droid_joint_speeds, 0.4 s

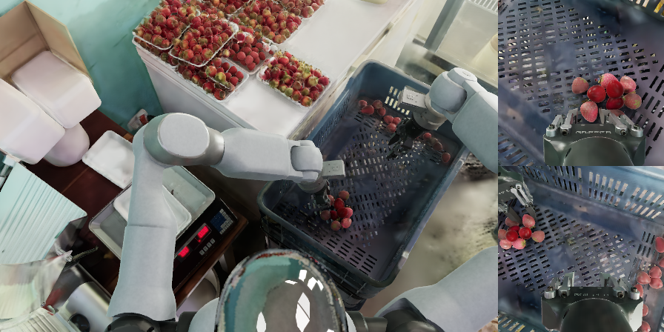R joints -132 -38 76 77 42 -24 -65, 524 -363 239, 4 20 -98, 96 -28 -2, 45. L joints 145 91 -81 -84 -93 31 12, 413 -195 139, 4 -37 -93, -100 3 -5, 38. Camera -30 22 1277, 44 2 -90, 0 -100 -2

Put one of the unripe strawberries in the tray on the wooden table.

[0.00, 0.00, 0.00, 0.00, 0.00, 0.00, 0.00, 0.57, 0.03, -0.01, -0.02, 0.00, 0.03, 0.02, -0.01, 0.70]
